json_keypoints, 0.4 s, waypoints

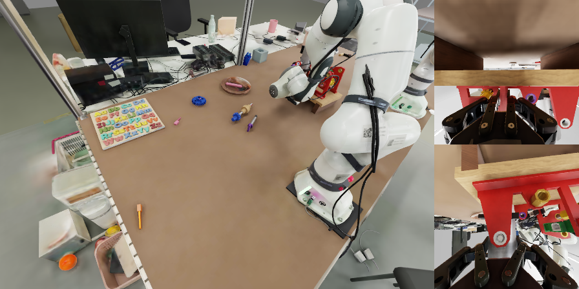R 526 -102 193, 5 94 -35, -99 10 12, 65. L 392 -24 119, -11 -99 -12, 99 -11 0, 19. Camera 4 1086 669, 47 -45 -76, -62 -78 7
{"right": {"points": [519.5, -214.3, 234.4, 567.7, -106.2, 187.7, 483.9, -97.8, 197.6]}, "left": {"points": [405.5, 94.3, 134.4, 411.5, -26.2, 119.5, 373.0, -21.9, 119.4]}}

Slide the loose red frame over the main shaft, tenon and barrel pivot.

{"right": {"points": [519.6, -213.9, 233.8, 548.1, -104.0, 189.1, 504.1, -99.4, 194.3]}, "left": {"points": [404.1, 82.9, 130.7, 400.7, -36.7, 117.4, 380.6, -34.4, 117.5]}}
